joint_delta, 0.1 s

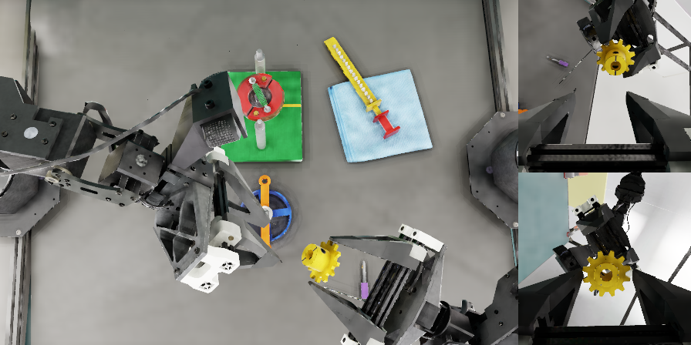R joints 51 6 34 -109 89 -59, -155 -77 313, 44 87 24, -86 48 -16, 44. L joints -12 -7 8 -15 36 -29, -126 -9 337, -31 -76 -58, -78 -14 60, 47. Camera -152 -14 805, 20 2 -98, -1 -100 -3

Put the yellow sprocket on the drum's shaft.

R499505498489505497456 L501516452486517487502
